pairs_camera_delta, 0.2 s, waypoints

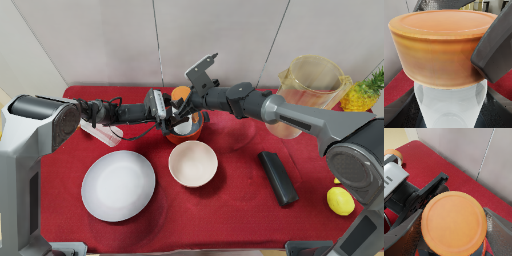R -27 -93 667, -61 -16 78, 67 -62 40, 68. L -29 -57 727, 93 -8 35, 25 84 -47, 62. Camera 702, 2 -53 -85

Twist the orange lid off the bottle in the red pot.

R: position x=-1 y=-1 z=+0 rotation rx=+0.1 ry=-3.8 rz=-6.3 grip=-16 | L: position x=-1 y=+0 z=+2 rotation rx=-0.4 ry=-0.5 rz=-0.3 grip=-11
